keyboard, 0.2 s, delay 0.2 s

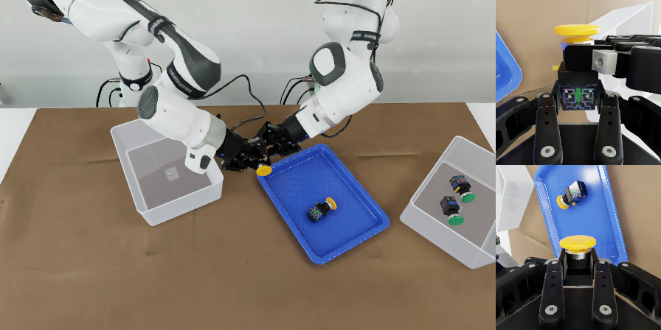R 51 707 493, 70 71 7, -71 70 -9, 30. L 45 710 533, -70 71 -8, -70 -71 -9, 39. Camera 874, 2 82 57, 100 -2 0

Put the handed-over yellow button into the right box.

R> x30 L> z24
